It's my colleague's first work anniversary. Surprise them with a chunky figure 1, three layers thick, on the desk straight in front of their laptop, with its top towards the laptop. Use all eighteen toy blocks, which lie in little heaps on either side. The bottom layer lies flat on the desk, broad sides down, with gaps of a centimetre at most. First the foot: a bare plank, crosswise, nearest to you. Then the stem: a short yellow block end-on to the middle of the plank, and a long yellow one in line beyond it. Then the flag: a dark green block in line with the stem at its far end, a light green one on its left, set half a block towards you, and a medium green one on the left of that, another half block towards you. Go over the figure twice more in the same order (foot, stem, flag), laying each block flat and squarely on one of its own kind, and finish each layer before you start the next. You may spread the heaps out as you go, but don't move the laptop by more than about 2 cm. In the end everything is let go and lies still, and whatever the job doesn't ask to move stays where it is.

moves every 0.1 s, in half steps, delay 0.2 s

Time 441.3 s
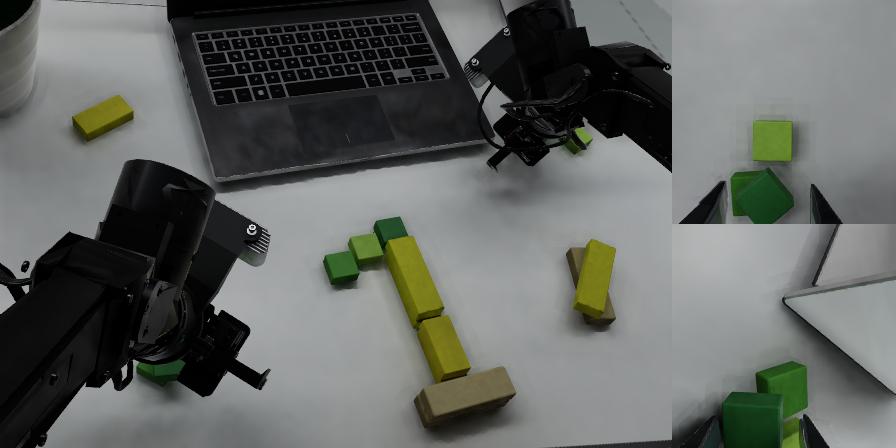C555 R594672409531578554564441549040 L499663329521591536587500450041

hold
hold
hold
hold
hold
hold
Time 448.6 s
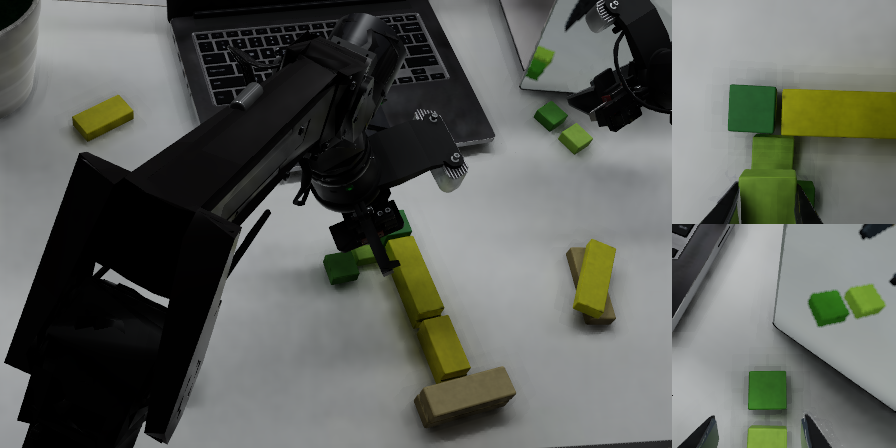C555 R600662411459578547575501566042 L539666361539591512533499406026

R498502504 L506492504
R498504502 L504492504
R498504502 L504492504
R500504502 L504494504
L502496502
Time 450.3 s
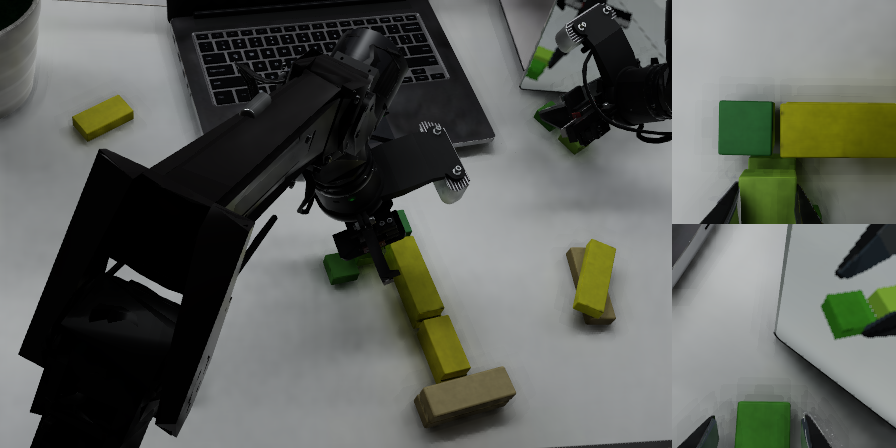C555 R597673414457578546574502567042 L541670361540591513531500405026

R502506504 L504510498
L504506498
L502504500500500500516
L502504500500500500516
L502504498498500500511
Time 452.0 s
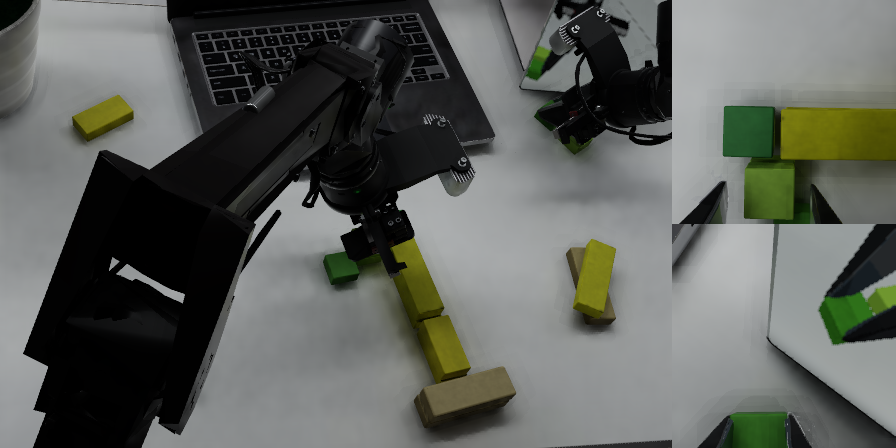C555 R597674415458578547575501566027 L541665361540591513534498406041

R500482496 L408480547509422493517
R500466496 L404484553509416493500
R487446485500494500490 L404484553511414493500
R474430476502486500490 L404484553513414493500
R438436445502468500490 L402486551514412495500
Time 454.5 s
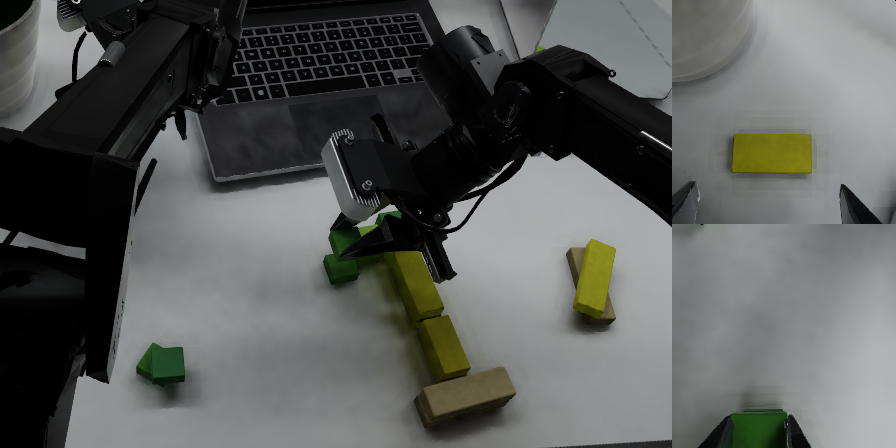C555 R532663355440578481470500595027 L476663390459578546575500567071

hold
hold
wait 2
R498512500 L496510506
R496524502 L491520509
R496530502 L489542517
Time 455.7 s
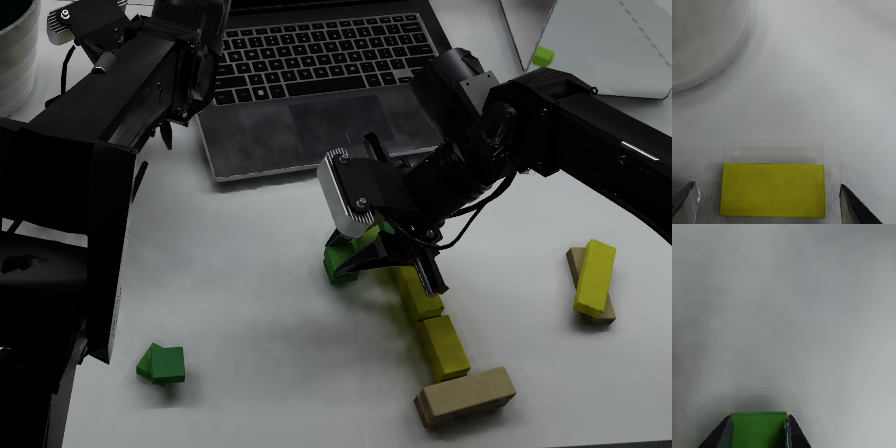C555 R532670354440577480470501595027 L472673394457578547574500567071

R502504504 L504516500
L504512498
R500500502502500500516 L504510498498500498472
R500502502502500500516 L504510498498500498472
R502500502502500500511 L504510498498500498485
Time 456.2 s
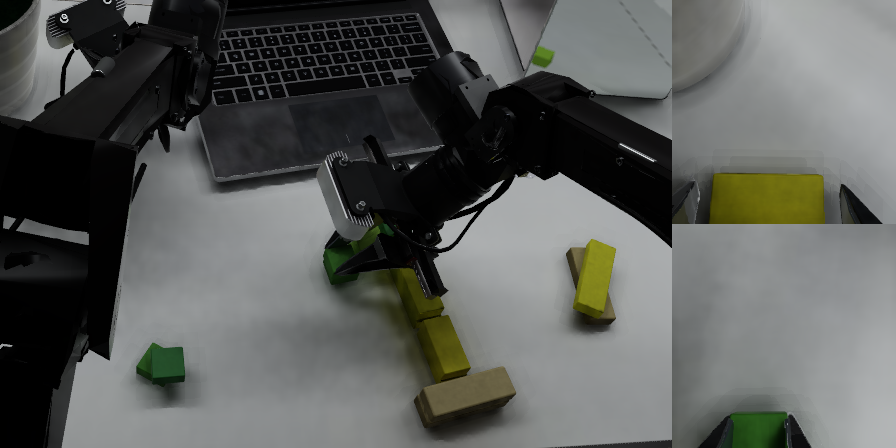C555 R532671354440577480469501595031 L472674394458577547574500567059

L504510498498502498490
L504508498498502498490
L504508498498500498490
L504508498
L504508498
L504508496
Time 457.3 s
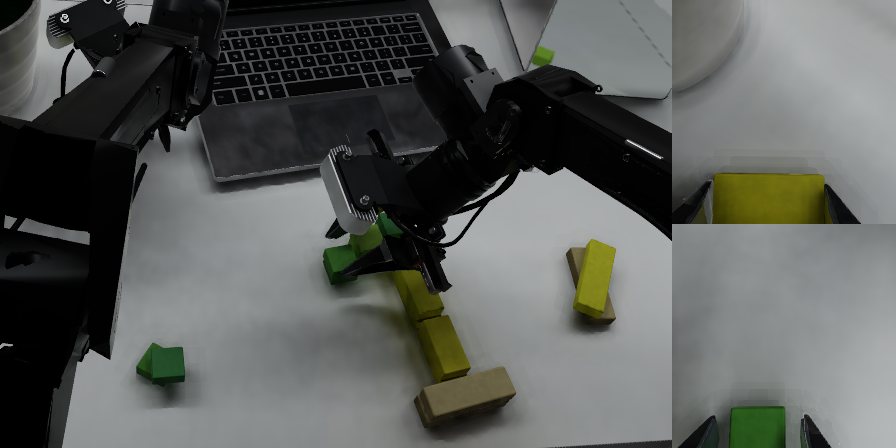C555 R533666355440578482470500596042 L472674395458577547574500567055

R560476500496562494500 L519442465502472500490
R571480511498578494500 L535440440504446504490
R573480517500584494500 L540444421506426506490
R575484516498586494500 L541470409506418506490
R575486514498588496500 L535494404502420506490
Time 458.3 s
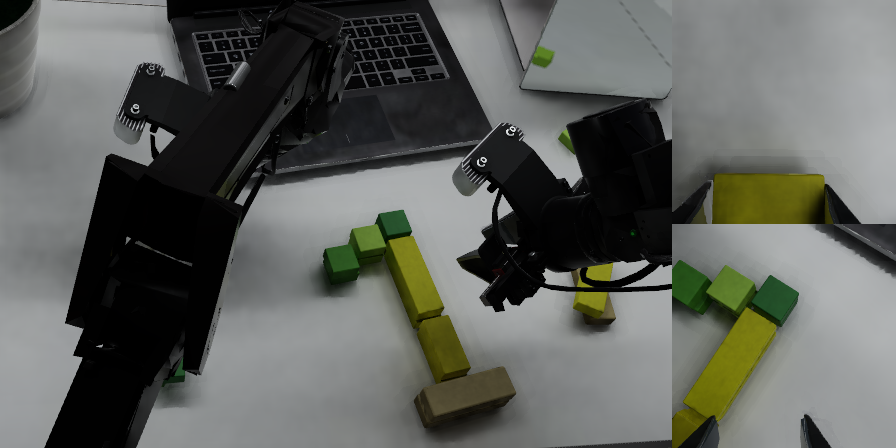C555 R568657353467586540578501563042 L489671370440580507514502599055

R588500503492588497500 L489478507506500506490
R590504501490590499500 L489476507506500506490
R590504499490590499500 L489478507506502506490
R587506496490584501500 L490484505504502506490
R580506498492580501500 L494486504
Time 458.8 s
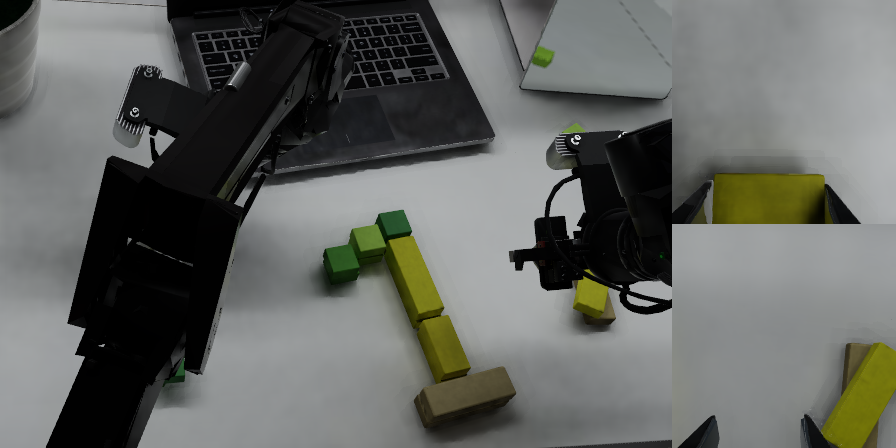C555 R586657353496589545600501507042 L488670370439579508514501599055

R560510500496560502500 L496488504
R540516501496540500500 L498492502
R520512501498520498500
R510506501500510496500
R508502505502506496500
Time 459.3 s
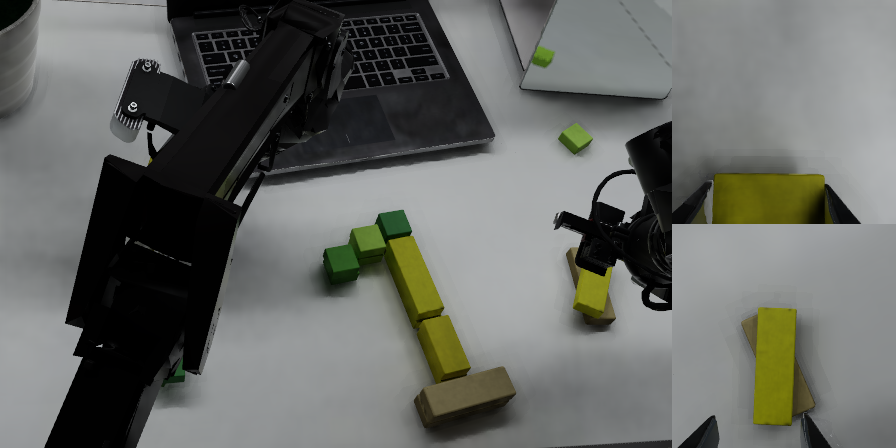C555 R597658352512591539594502467042 L487668371438578509514500599055

R508502505
R506502504
R506502502
R504502502
hold
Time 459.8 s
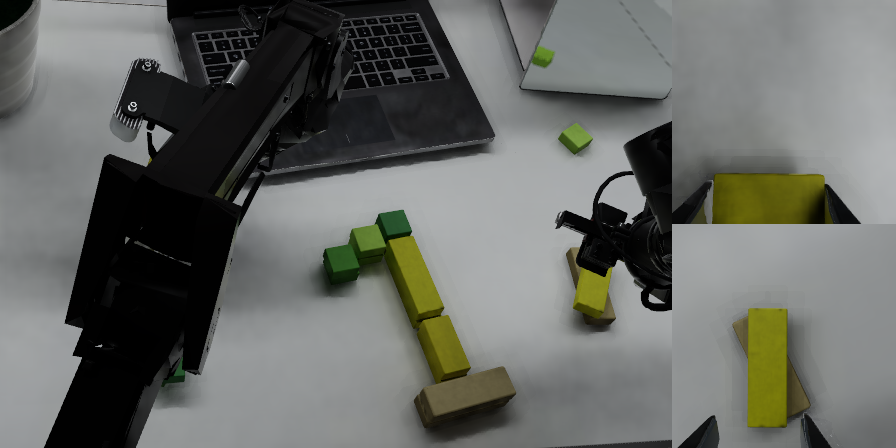C555 R598658352513591540594502465042 L487668371438578509514500599055

hold
hold
hold
R501510508 L498512502
R503520514 L494522502
R504540520 L496526502
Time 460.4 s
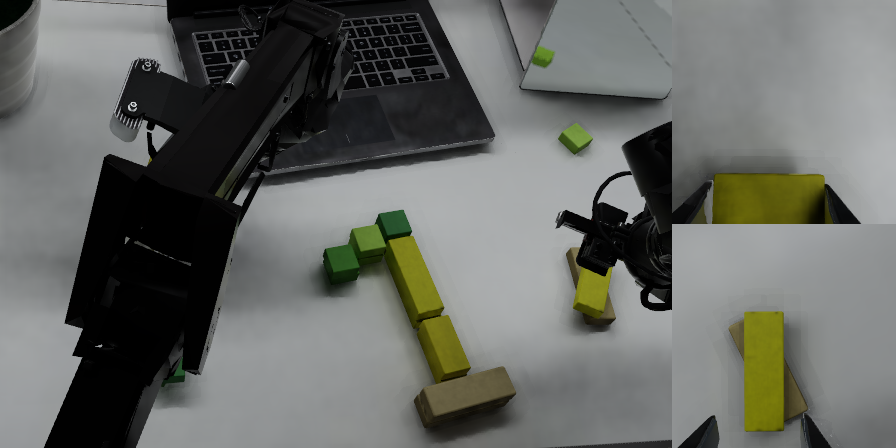C555 R598659353514591540593501464042 L487669371438578509514500599055

R508554527 L498522502
R504548520 L502514502
R499532512 L502510502
R496520506 L502504502500502498516
R496516504 L500504500500502500516
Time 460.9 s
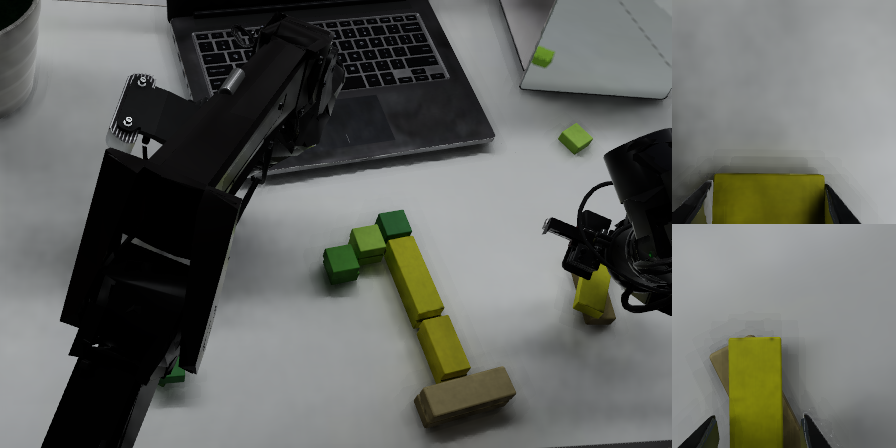C555 R600669357515590540593500463042 L486673371438578509514500599055

R496508502 L502502500500500500510
R496502500
R496500498 L502486500
L500472496
L500464496498506498500
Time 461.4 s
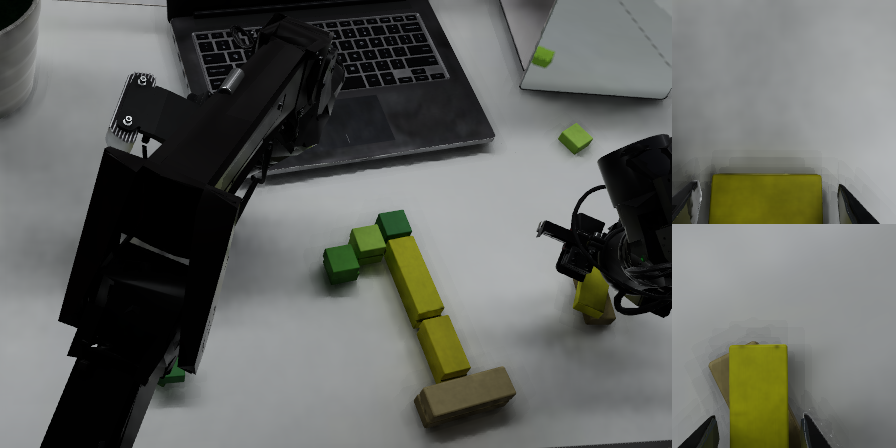C555 R600671358515590540593501464042 L486672371438578510515499599069

L500460494498512498500
R500500498498498502475 L502466496498534494500
R500500498500500500475 L504482498497552492500
R500500498500500500486 L510490505497568490474
R502500500500500500490 L511494509497576488474
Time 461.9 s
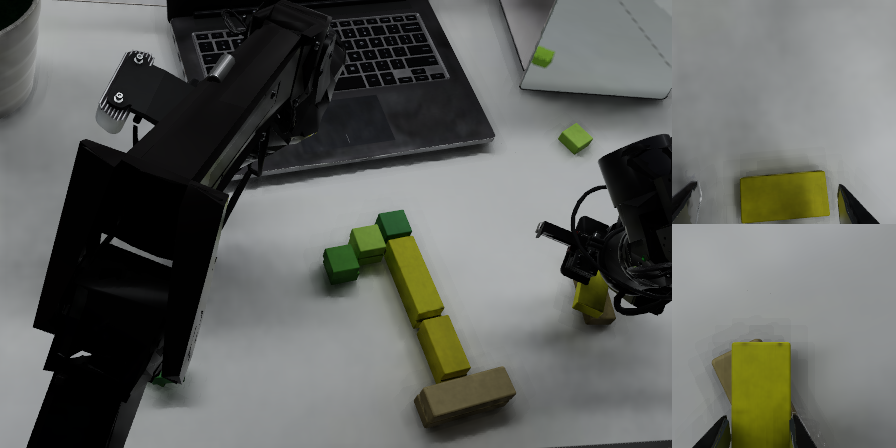C555 R599671358514591540593501464027 L485664368442579518533502595069

R502500500500500500490 L511494509495580488486
R500500498500500500490 L513492511495582488500
R500482498 L515494509493584489500
R500464498 L516494505493584491500
R482456499500484500490 L516496503492584493500
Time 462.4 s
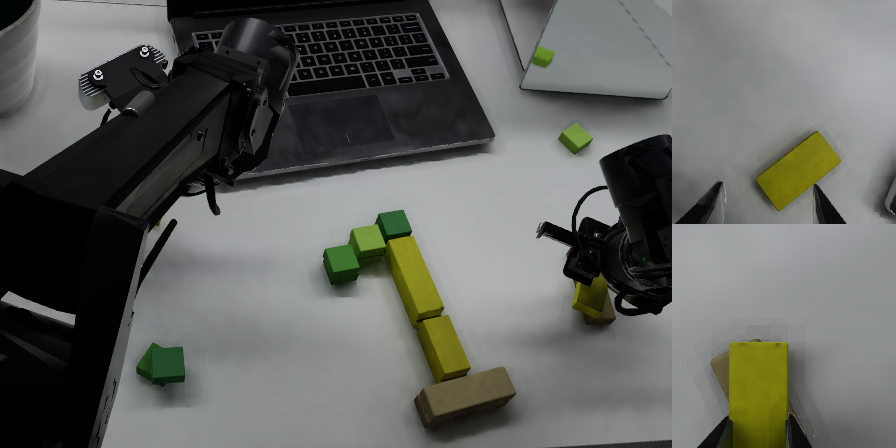C555 R600671357514591539593501464027 L485663367468586541580501559044

R464460499502468500490 L516496501490584495500
R436484493500444498490 L516498501492580497500
R420502492500428498490 L516502499492576497500
R434516495502442500490 L514504501494556496500
R456524499502460500490 L512506501496538496500
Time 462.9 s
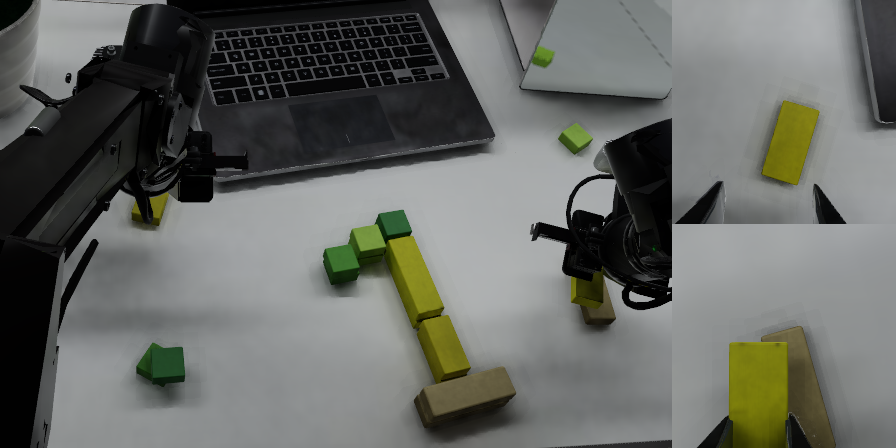C555 R590665356502591541600500494027 L486662365498590543600501503044

R478516504502480500490 L514504505500520496500
R488506505502490500490 L514502505500510496500
R494500506 L512502507500506496500
R494500504 L512502507
R494500502 L512502507
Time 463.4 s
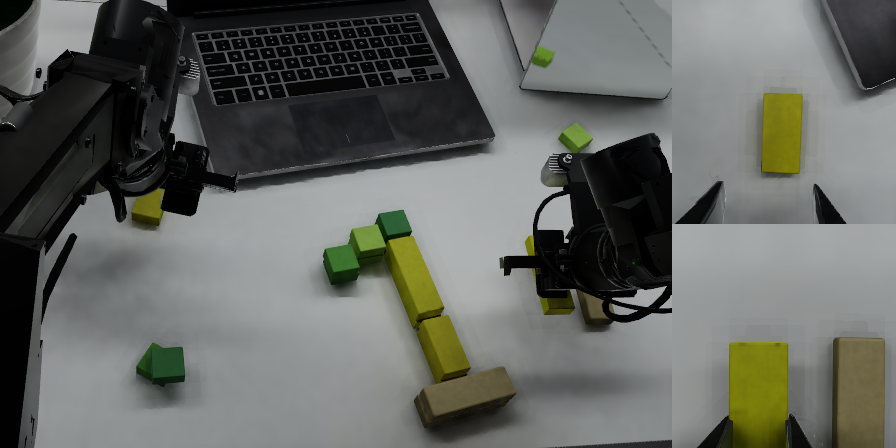C555 R585668355495591542599500511027 L486662365503591541599502487044

R496502502 L512504505
R498502502 L508502505
L506500506
L504500504
hold
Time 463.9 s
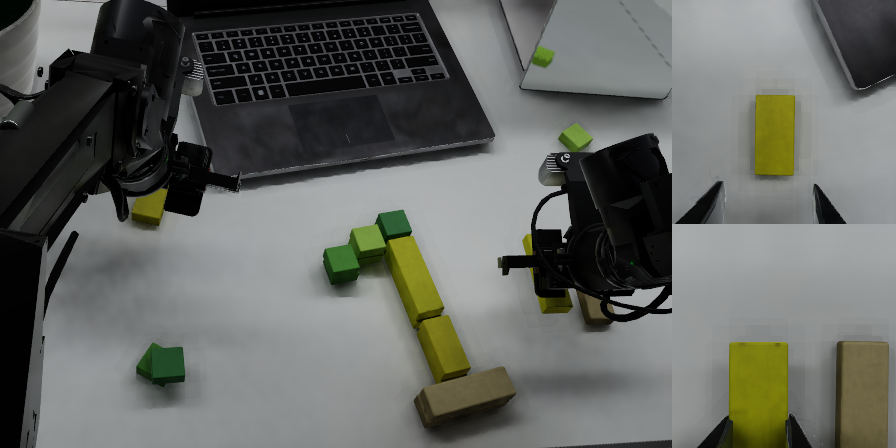C555 R585668356495591542599500511027 L487663365506591541599500486044

hold
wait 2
R500510500
R500522500
R500528500
R500526502
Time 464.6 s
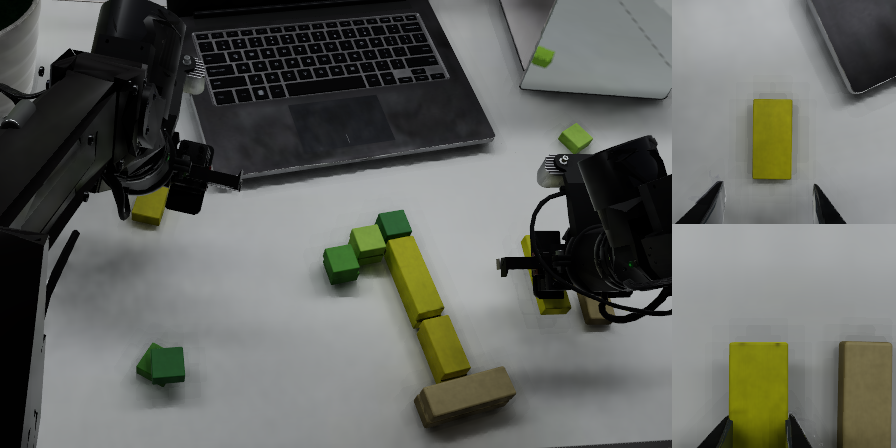C555 R585670355495591542599500512027 L487663366506591541599500486044

R498518504
R498512502
R500508502
R500506502
R500504502500502502516
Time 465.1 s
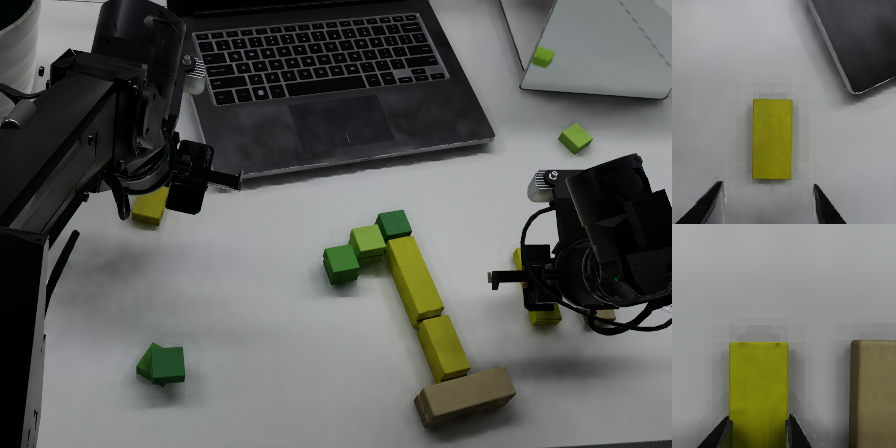C555 R585674356495591542599500512027 L487663366506591541599500486044

R500502500500502502516
R500502498498500500511
hold
hold
hold
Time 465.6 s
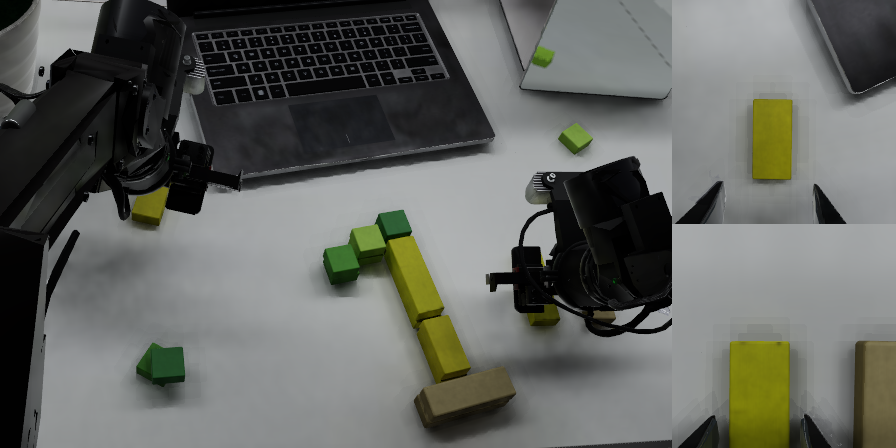C555 R585675355495591541599501512042 L487663366506591541599500486044

hold
R500482500
R500464500
R512446497
R522434496
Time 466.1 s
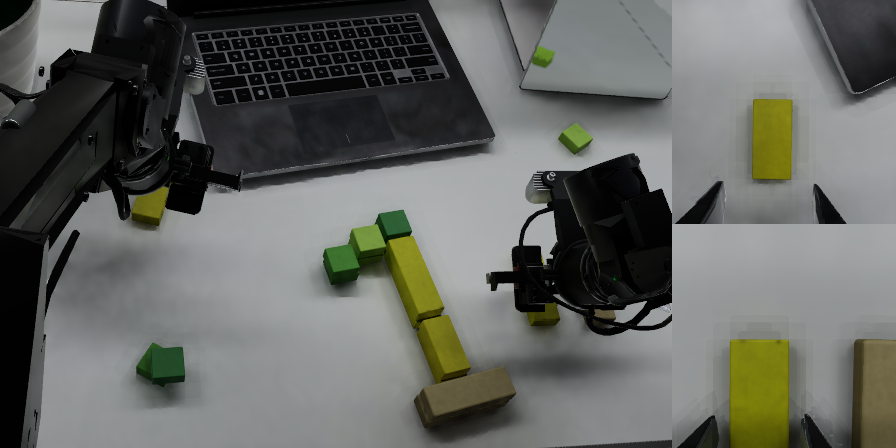C555 R585673355495591541599500512042 L487663366506591541599500486044

R559446486500504500500
R590460479
R578490480498504498500
R545512485
R513514491
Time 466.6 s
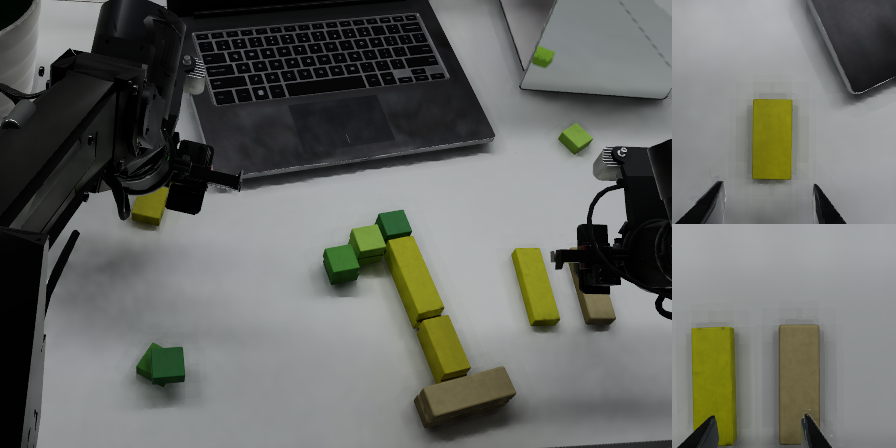C555 R599661353496591542600501507042 L487663366506591541599500486044

hold
R500494504
R500496502
hold
hold
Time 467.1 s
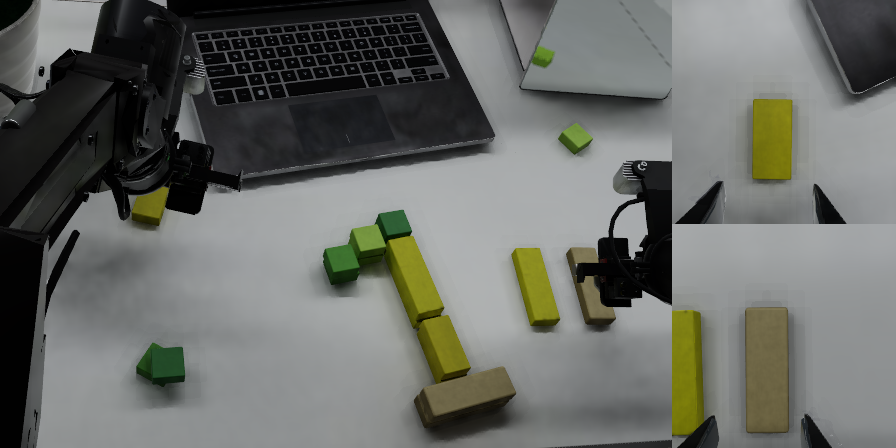C555 R600663352496591541600501508042 L487663366506591541599500486044

hold
hold
R499510508
R499520514
R498542522
R498556526
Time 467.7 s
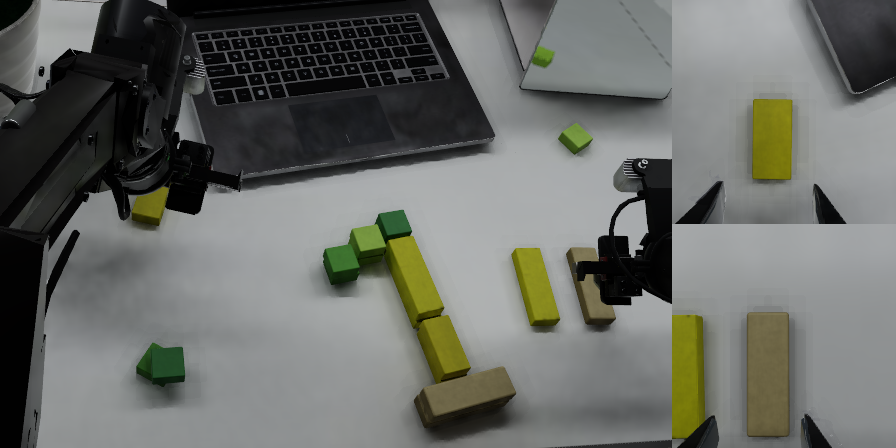C555 R600665354496591542600501508042 L487663366506591541599500486044

R499550520
R499536514
R499522510
R500518506
R500510502
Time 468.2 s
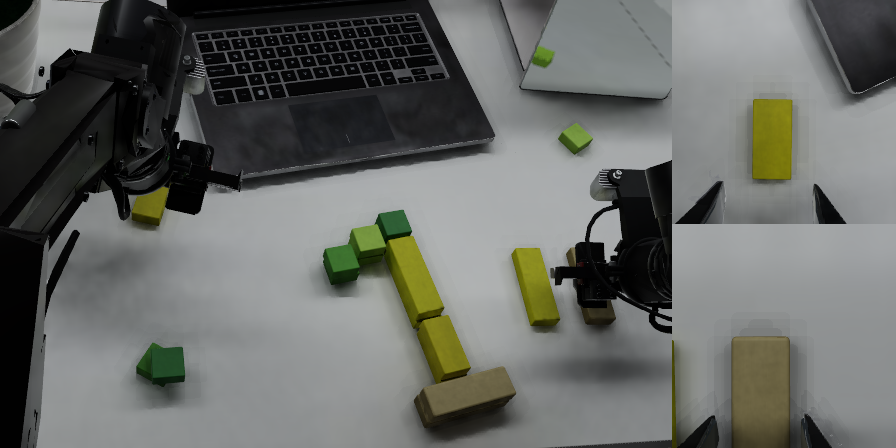C555 R600674357495591541600501508042 L487663366506591541599500486044

R500506500
R500504500500500500476
R500504498500500500476
R500504498500500500487
R500504498498500500490
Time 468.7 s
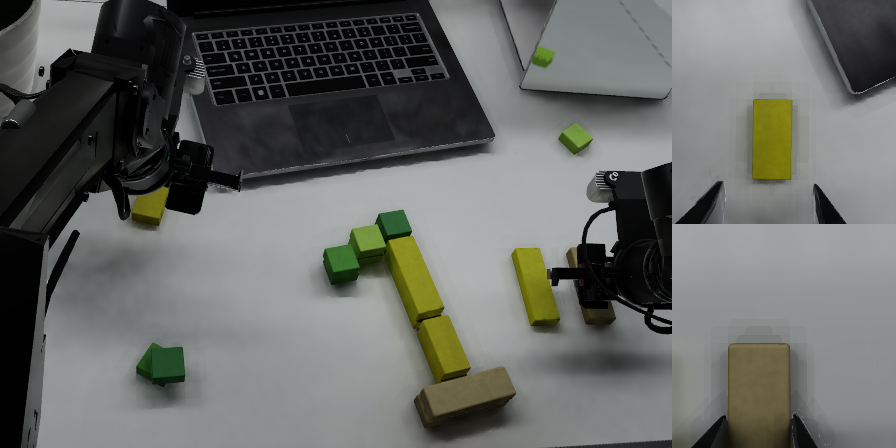C555 R600675358495591542600501508028 L487663366506591541599500486044

R500504500498500500490
R500504498498500500490
R500486498
R500468498
R491456489500486500490
R479450484502472500490
R460460467502446498490
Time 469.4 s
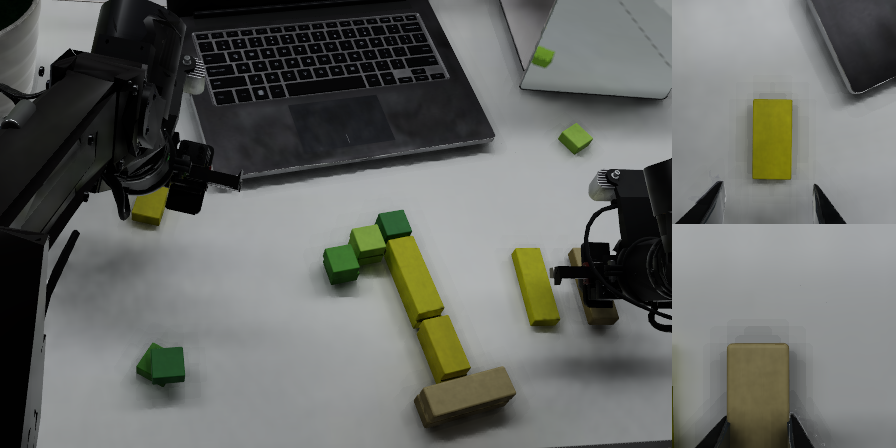C555 R599671357494591541599501511028 L487663366506591541599500486044

R445466454502428498490
R436472445502416498490
R436476443502414498490
R436478443502412498490
R436480441502412498490
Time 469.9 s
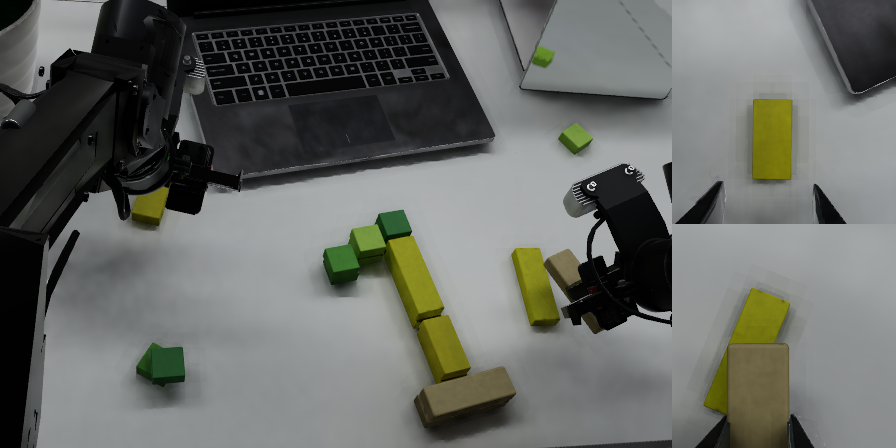C555 R588664347474591533580501560028 L487663366506591541599500486044

R436480441502412500490
R436480441502412500490
R438484441502412500490
R439490437500412500490
R442494440500416500490
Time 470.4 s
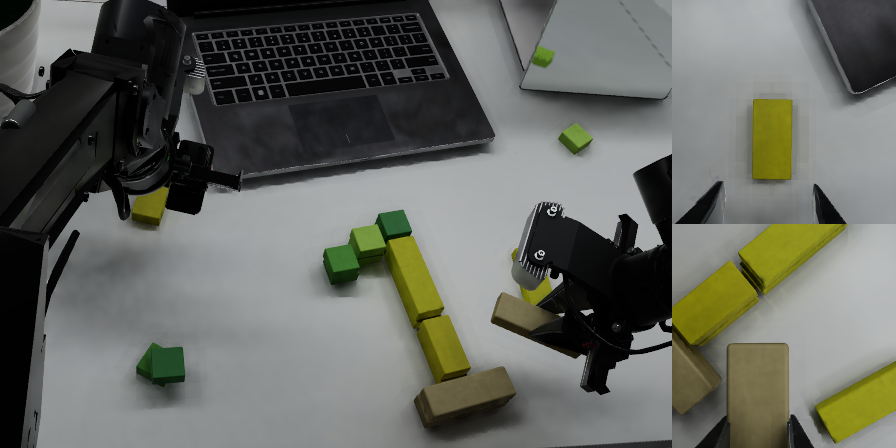C555 R574660334459591510524499597028 L487663366506591541599500486044

R446496442500420502490
R461502457498442502490
R474508468498460502490
R487504483498480502490
R493498491498492502490
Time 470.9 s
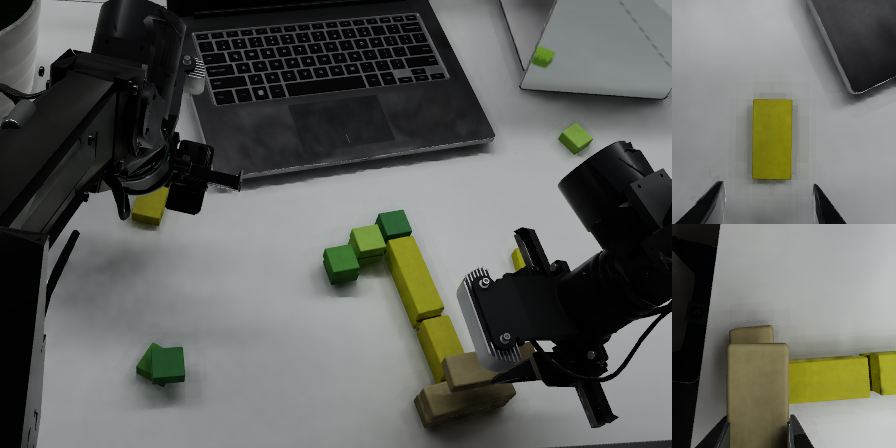C555 R563661324460591488471500596028 L487663366506591541599500486044

R496494494
R496496494
R496496494
R496496494
R496496496
R498496498
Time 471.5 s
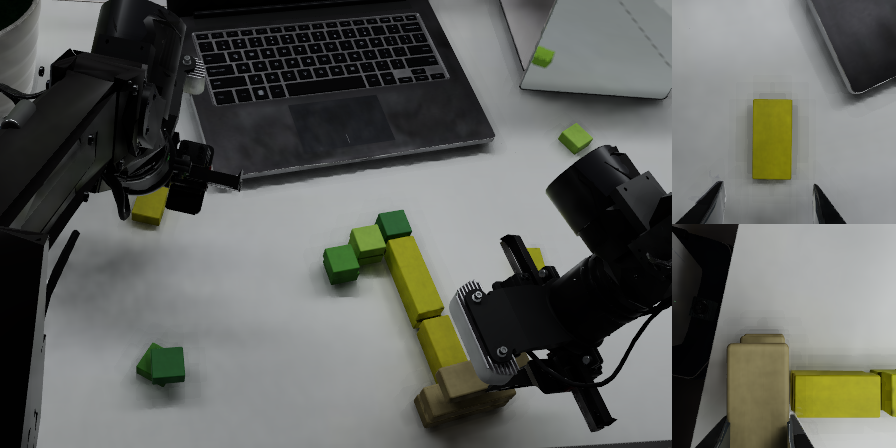C555 R563661324460591487468500595028 L487663366506591541599500486044

hold
hold
hold
R500514498 L499510508
R498530498 L501520514
R498534498 L504538524
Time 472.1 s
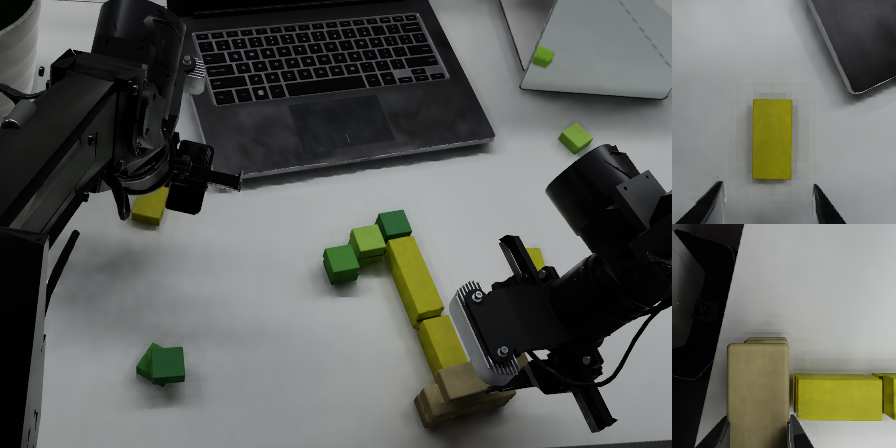C555 R562661323459590486468500595028 L487664366506591541599500486044

R498528502 L504548532
R500518502 L504542526
R500514502 L503528516
R500510502 L501512512
R500506500 L502512506
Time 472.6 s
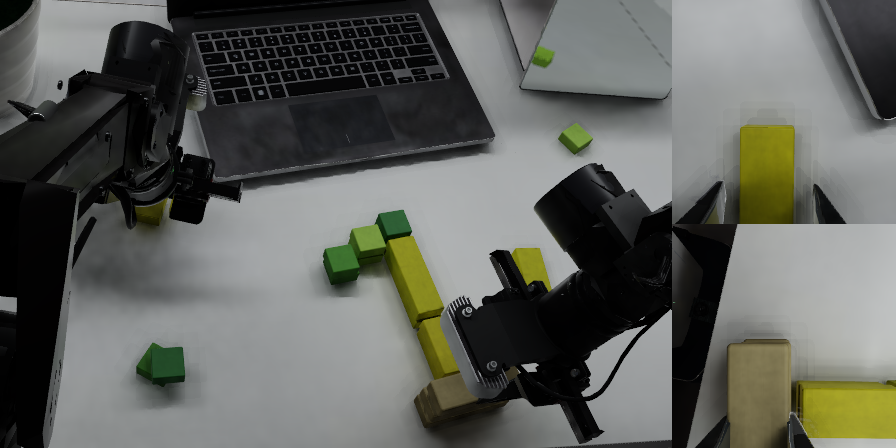C555 R562667323459590486468500595028 L488674370506591541599500486044

R502504500500502500516 L500508502
R502504500500502500516
R502502500500500500511 L500498500500500500471
L500498500500500500471
L500500500500500500484
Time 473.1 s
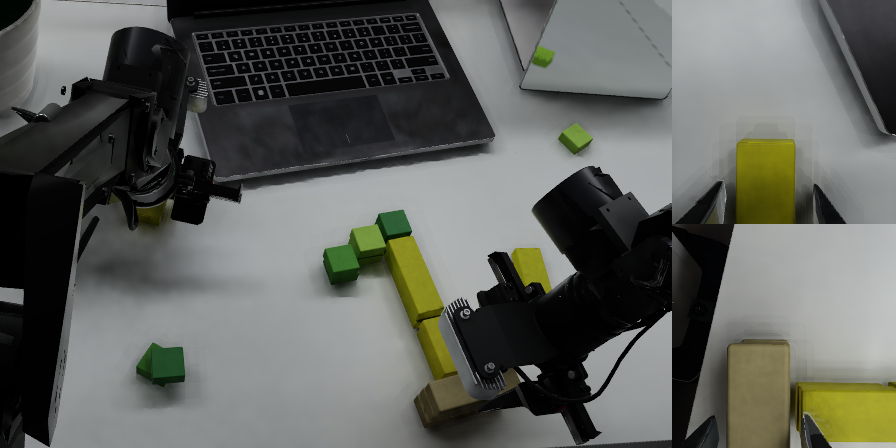C555 R562667323459590486468500595043 L488675371506591541599500486031

L500500500500500500490
L500500500500500500490
L500500500500500500490
R500482500
R500464500
R508450505500510500500
R518450507500518500500
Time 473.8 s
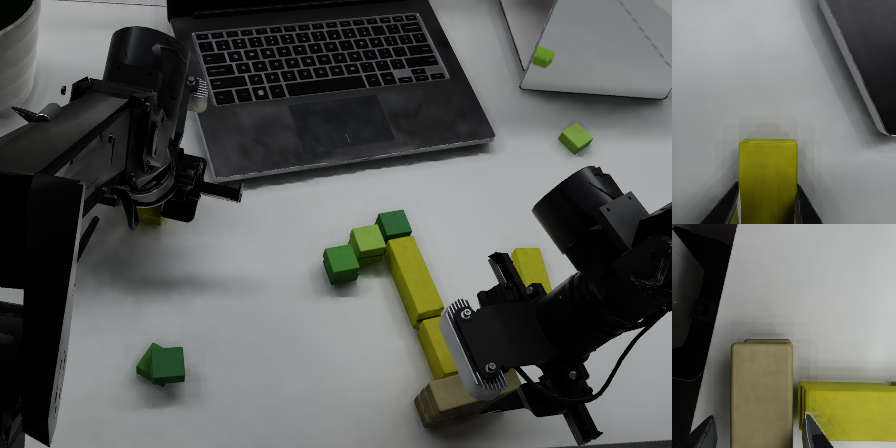C555 R562665323460590486468501595043 L488675371506591541599500486026

R543464519500544500500 L500482498
R562476531500564498500 L498464498
R577486542498580498500 L521452488500496500490
R579492546500586500500 L542448481502492500490
R581494548500588500500 L583456460502484498490
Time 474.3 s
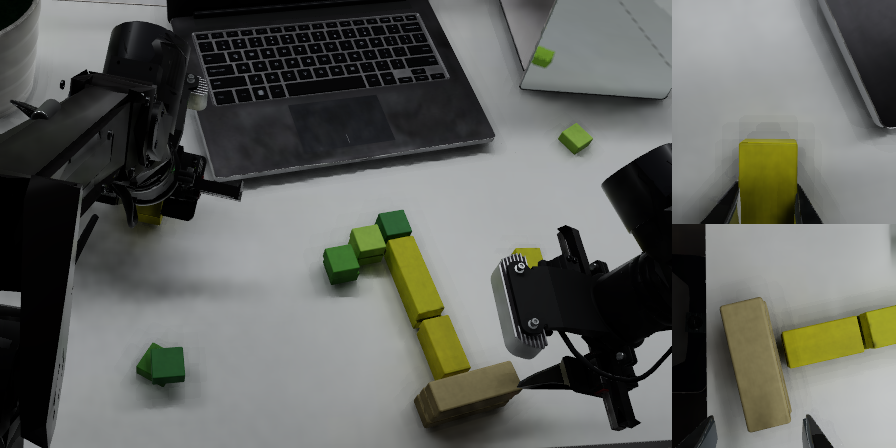C555 R573657327457590501503501600043 L489671370506591541599500486026

R580494550500588500500 L606462444500476498490
R582498550500590500500 L621468435500470498490
R585500548500590498500 L619474433500468500490
R585502548502590498500 L615476434500466500490
R585502548502590500500 L615476436502466500490
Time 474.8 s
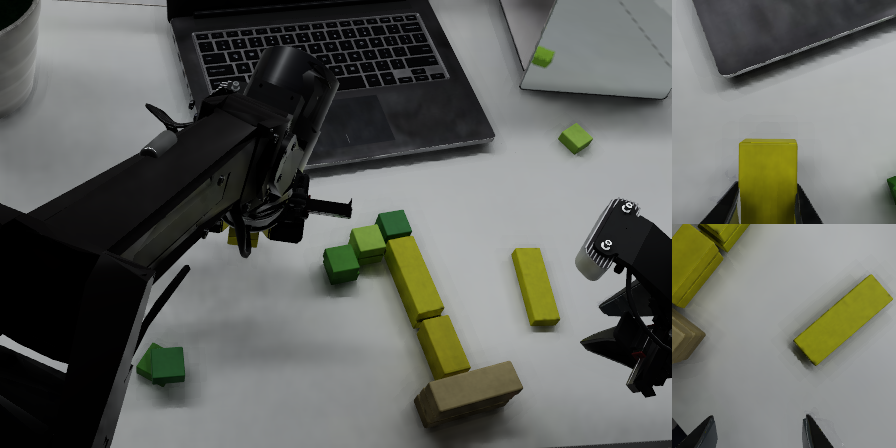C555 R592657337468591527567502574043 L516664357501591541600500499026

R583506546502586500500 L615484434500466500490
R579508544504582500500 L613488432498466500490
R558514532502562498500 L607492436500466502490
R540516523502542498500 L601496439500468502490
R523510514502522498500 L565506457500474504490
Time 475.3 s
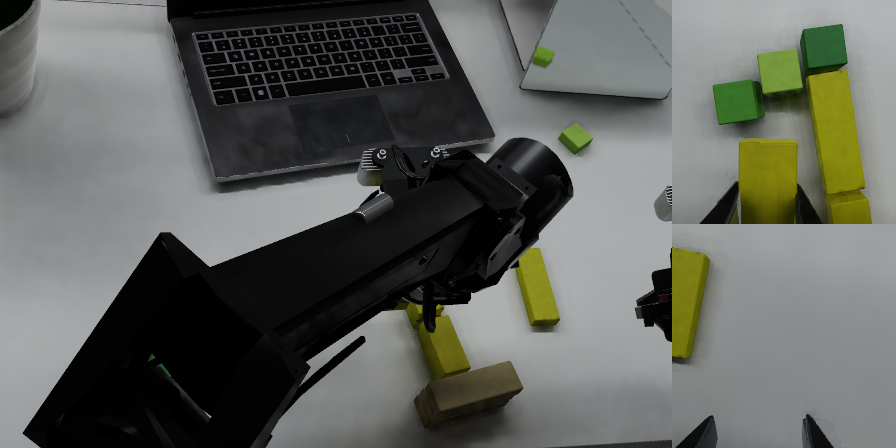C555 R610660345491591540598502519043 L551659340493591540598498522026

R513502511504510498500 L534510474502480504490
R507498509504504498500 L502506494504488504490
R506498506 L492498503504494504490
R506498506 L492494503
R506496506 L494494504
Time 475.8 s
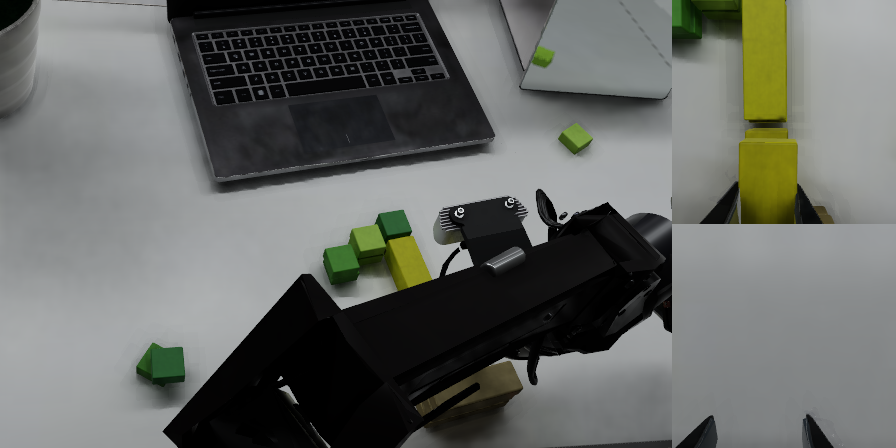C555 R611661346493591541599502513043 L559662335488591539595499530026

R504498506 L494494504
R504498504 L494496504
L494498502
hold
hold
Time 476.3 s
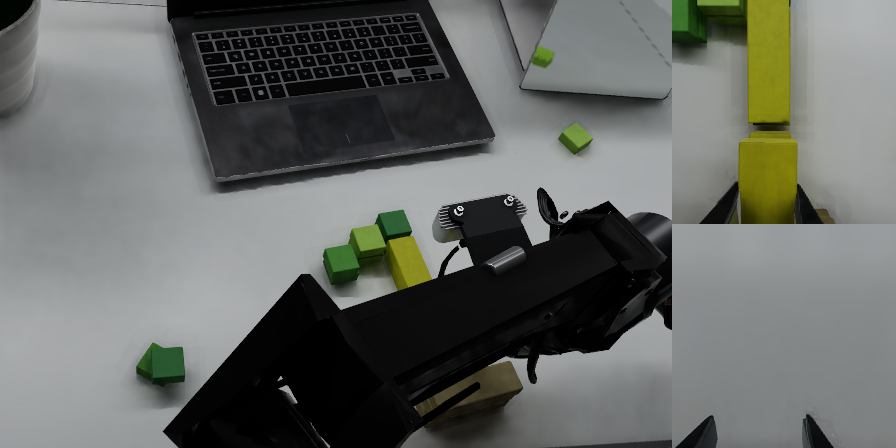C555 R612660347494591542599501512043 L558661335487591540595500531026

hold
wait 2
L500514500
L500530500
L500532500
L502528502
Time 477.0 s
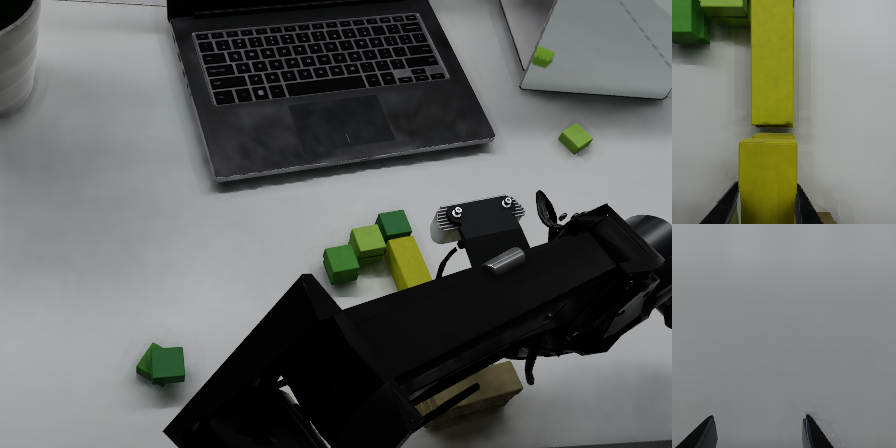C555 R612660347494591542599501512043 L557663335486591540595501531026

L504520500
L504514500
L502508498
L502506498
L502504498500498498516
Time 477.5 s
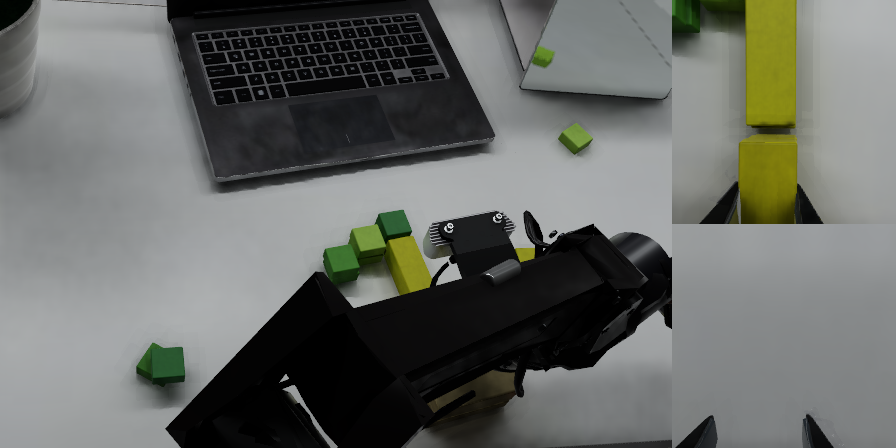C555 R612660347494591542599501512043 L558667335487591540595500531026

L502504500500498498516
L500504500500500500510
hold
hold
hold
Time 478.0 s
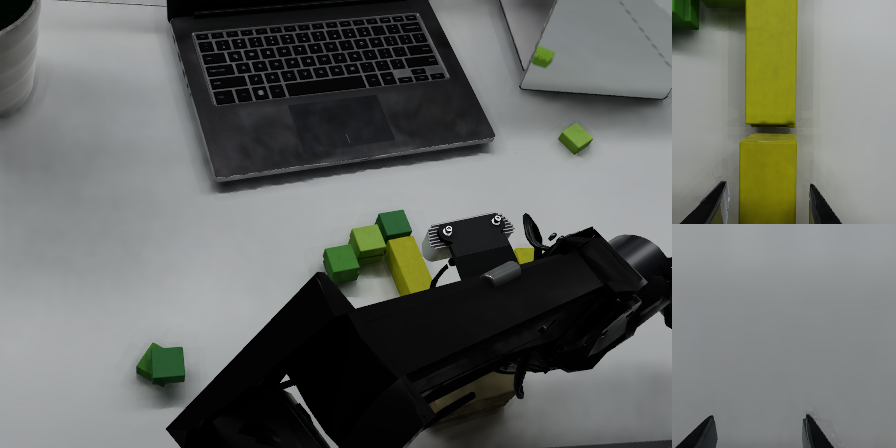C555 R612660347494591542599501512043 L558667335487591540595500532040

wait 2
L500484500
L500468500
R484500501 L494444498
R470498504 L486430495
R433496507 L445432486502504500500
R407496511 L409444479506506500500
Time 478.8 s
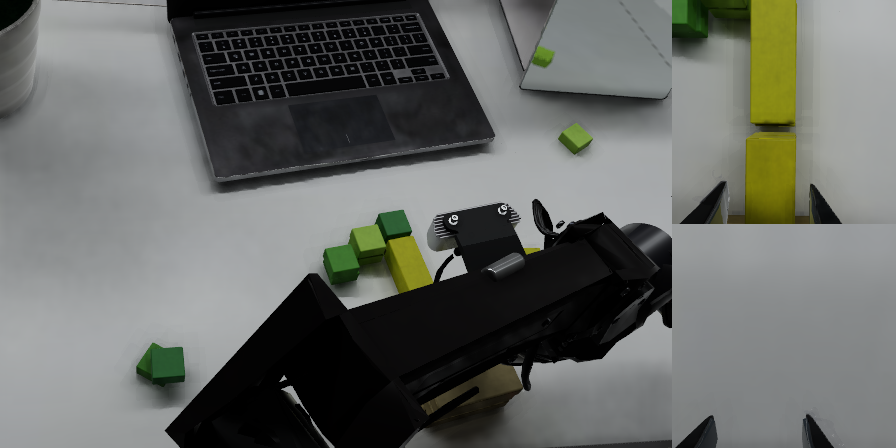C555 R610660347494591542599500512043 L557660335486591539595501532040

R393502510 L385462479508508503500
R397508510 L379474483510508501500
R431516507498506500500 L379484481508510501500
R464522503498506500500 L379488481510510501500
R490514501 L379498481510510501500
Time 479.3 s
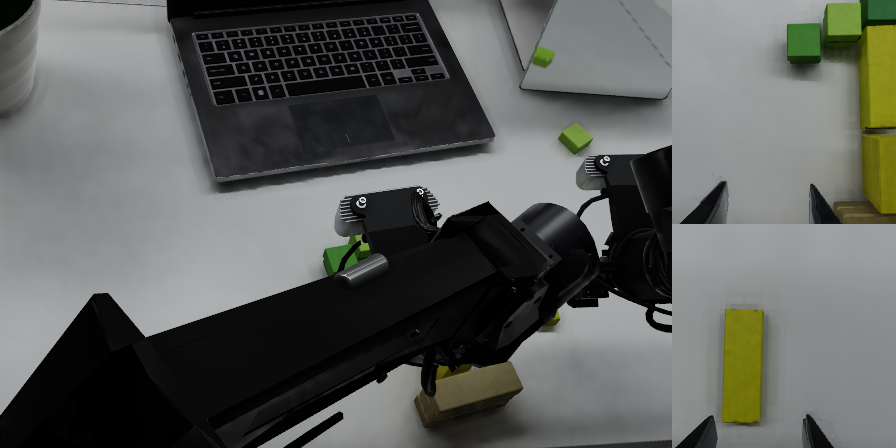C555 R586661350494591541599501514043 L529652328486589544596501527040

R496502502 L381506479508512501500
L393518482506512498500
L407526483506512498500
L444528492506510498500
L478526500504508498500
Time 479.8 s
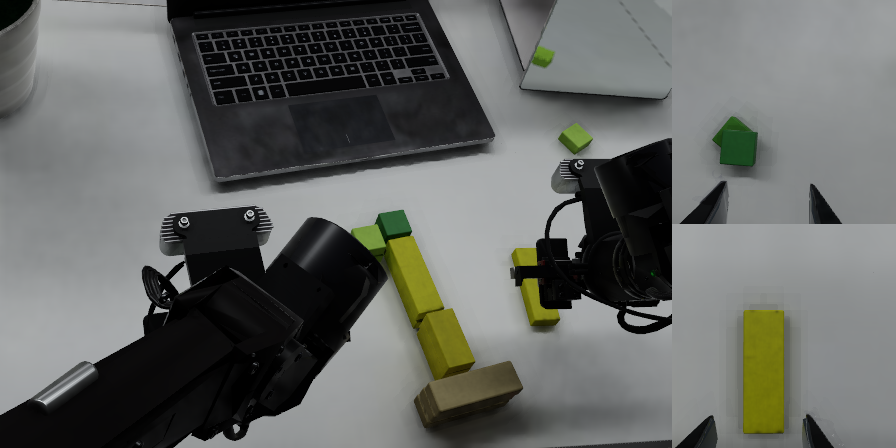C555 R586663351495591541599500512043 L499655322488586549597501522041

L500514504502506496500
L504502504
L506496504
L506498502
L506498502
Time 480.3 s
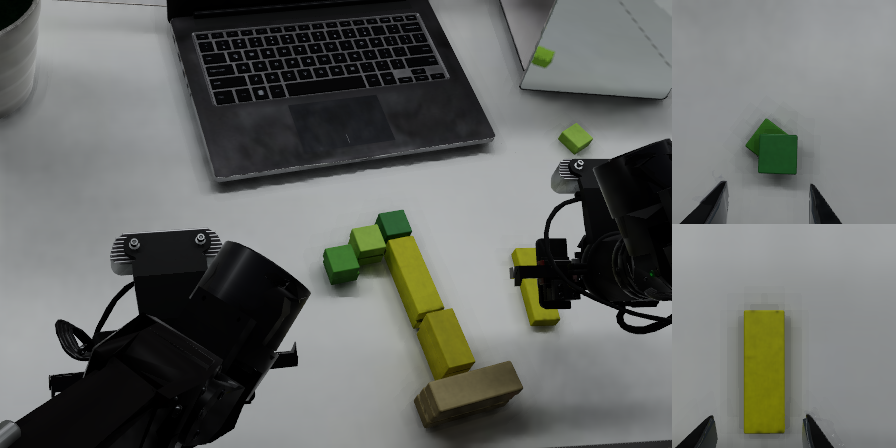C555 R585663351495591541599500511043 L496659321489586550598501519041

L504498502
L504498502
hold
hold
hold
